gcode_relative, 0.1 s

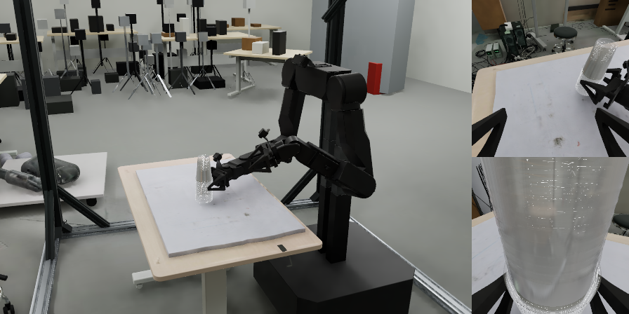R 520 24 96, 91 39 -16, 40 -92 0, 71. L 389 202 234, 87 -28 -41, -30 -95 0, 99. Camera 984 1690 847, -32 -88 -34, -94 34 0

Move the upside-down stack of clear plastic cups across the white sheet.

T1 G91 G1 X-3.9 Y15.3 Z0.1 A-0.1 B-0.2 C1.6 S67.3
T2 G91 G1 X-0.4 Y0.4 Z0.3 A0.1 B0.0 C-0.1 S99.1
